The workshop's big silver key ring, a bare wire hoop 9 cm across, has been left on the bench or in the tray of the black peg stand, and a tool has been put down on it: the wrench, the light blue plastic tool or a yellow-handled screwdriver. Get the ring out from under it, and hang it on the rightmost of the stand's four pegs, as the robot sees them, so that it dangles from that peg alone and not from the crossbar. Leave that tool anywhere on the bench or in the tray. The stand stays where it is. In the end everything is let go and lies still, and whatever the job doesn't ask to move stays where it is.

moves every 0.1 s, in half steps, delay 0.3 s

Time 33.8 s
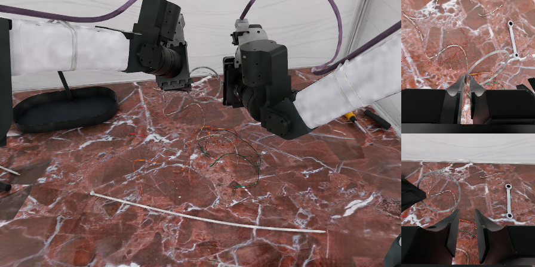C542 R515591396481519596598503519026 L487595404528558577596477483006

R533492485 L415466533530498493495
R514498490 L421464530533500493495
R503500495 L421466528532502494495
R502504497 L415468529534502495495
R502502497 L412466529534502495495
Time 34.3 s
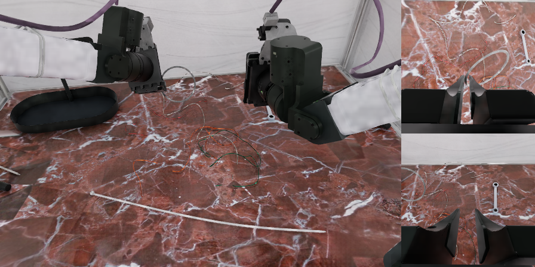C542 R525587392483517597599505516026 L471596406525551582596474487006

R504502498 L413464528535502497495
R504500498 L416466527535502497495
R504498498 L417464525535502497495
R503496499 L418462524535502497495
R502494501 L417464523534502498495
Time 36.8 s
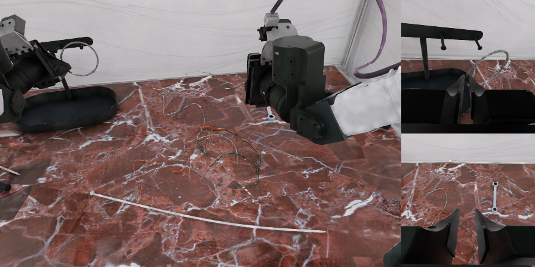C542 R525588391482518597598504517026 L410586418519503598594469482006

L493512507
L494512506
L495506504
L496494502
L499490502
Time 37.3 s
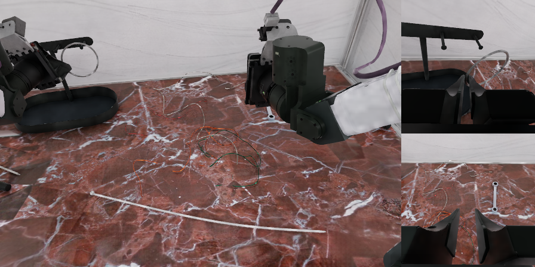C542 R525588391482518597598504517026 L410587419520502598593469482006

L499494502
L499496502
hold
hold
hold
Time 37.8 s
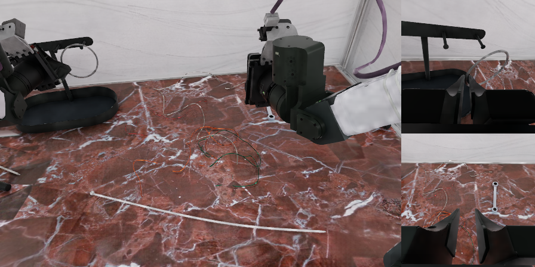C542 R525588391482518597598504517026 L410587419520501598594470481006

hold
L503500518
L505500537
L504502553
L505516551493500500495
L505526534488500500495
L504536527487500499495
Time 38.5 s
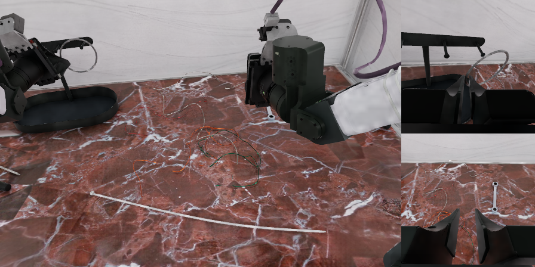C542 R525588391482518597598504517026 L409584423520498598594471480006

L508540521488500500495
L508542524491500499495
L509540515491500499495
L511536509491500499495
L513530506493500500495
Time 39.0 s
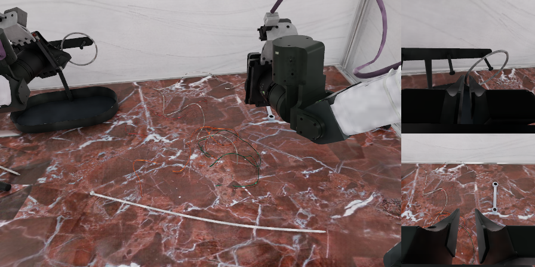C542 R525587391482518597598504517026 L407585430520498598594471481006

L513528506
L512532508
L512534508
L512524508
L513514506
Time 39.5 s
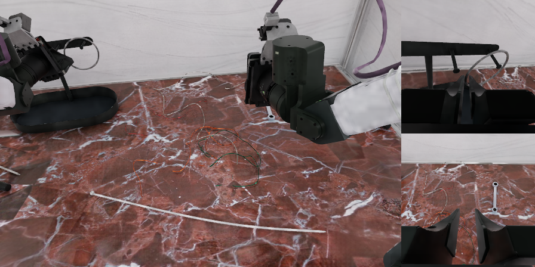C542 R525587391482518597598504517026 L407589431520500598594470481006

L512506503
L512506503
L512506503
L512506503
L512506503
L511504502
L506504502
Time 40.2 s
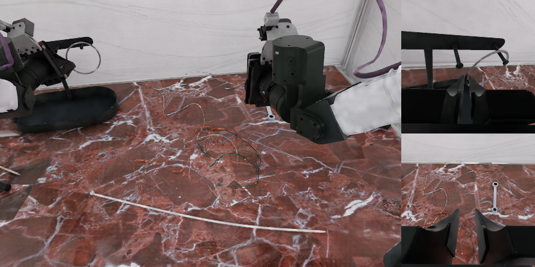C542 R525587391482518597598504517026 L407592432520502598593470482006

L500506500
L496504500
L496506500
L498504499
L498506499
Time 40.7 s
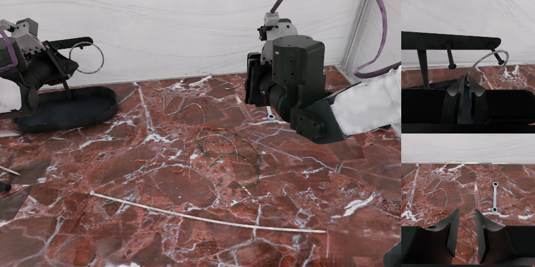C542 R525587391482518597598504517026 L409592432520501598594470481006

L498504499
L498504499
L498506499
L498506499
L498504499
L498504499498500499525
L498504499498500499525
L498504499498500499521
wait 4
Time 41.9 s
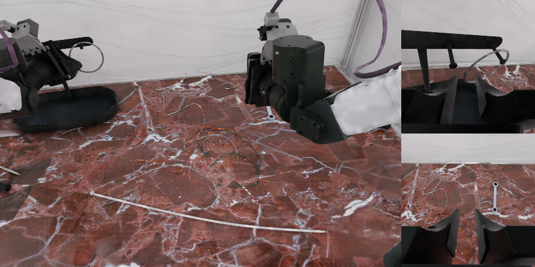C542 R525587391482518597598504517026 L409593432520502598594470481030

L502498478
L506498457
L507490433
L510464425
L508426436515500502500
L503406450521500504500
L503416459519500503500
L500436462515500502500
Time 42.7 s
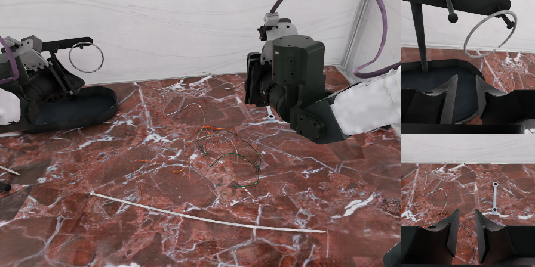C542 R525587391482518597598504517026 L411601423520511597593467484030

L500450467511500502500
L498454470511500502500
L498452473511500502500
L497452472511500502500
L498454473511500502500
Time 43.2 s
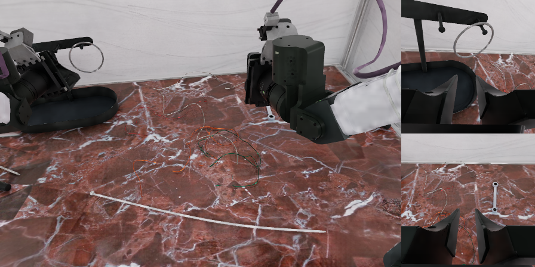C542 R525587391482518597598504517026 L412593417520507598593468483030

L497456475511500502500
L497460479509500501500
L496464483509500501500
L496466488509500501500
L496468488509500501500
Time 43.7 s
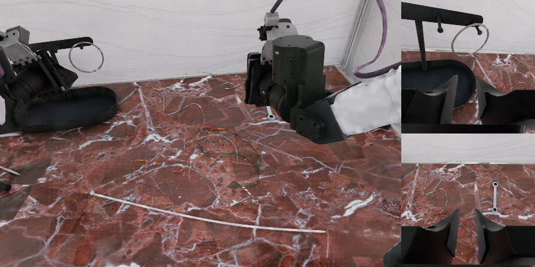C542 R525587391482518597598504517026 L412591414520506598593469483030

L496468488509500501500
L496468488509500501500
L498470489509500501500
L500474496507502500500
L504486498
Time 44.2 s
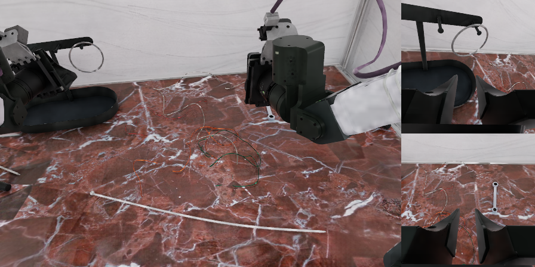C542 R525587391482518597598504517026 L412590413520505598593469483030

hold
L503506499
L502506501
L500506500
L500506500
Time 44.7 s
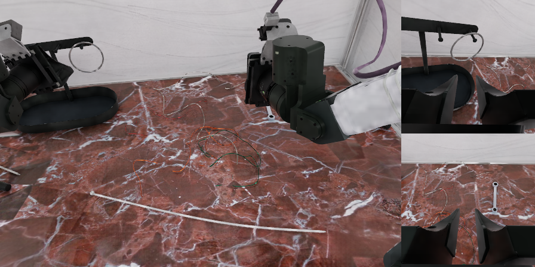C542 R525587391482518597598504517026 L411586412520501598594470481030

L500506500
L500506500
L500506500
L500506500
L500504500
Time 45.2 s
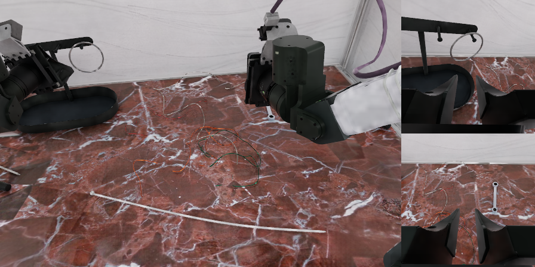C542 R525587391482518597598504517026 L412586412521501598594470481030

L499504502
L499504502
L499504502
L500504500
L499504502
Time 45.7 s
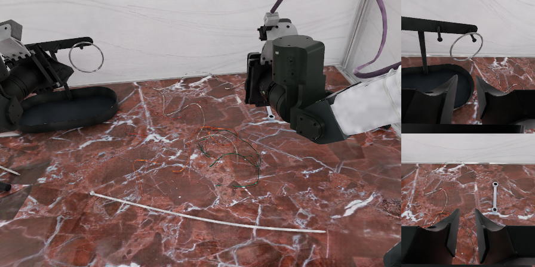C542 R525587391482518597598504517026 L412586412521501598593470481030

L500504500
L500504500
L499504502
L500504500
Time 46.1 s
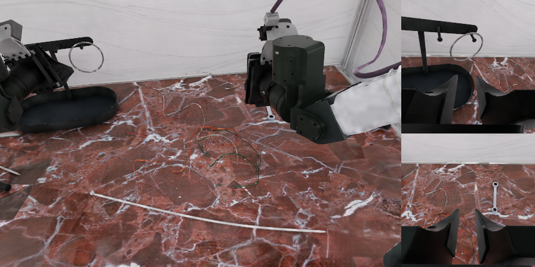C542 R525587391482518597598504517026 L412586412521501598593470481030

done
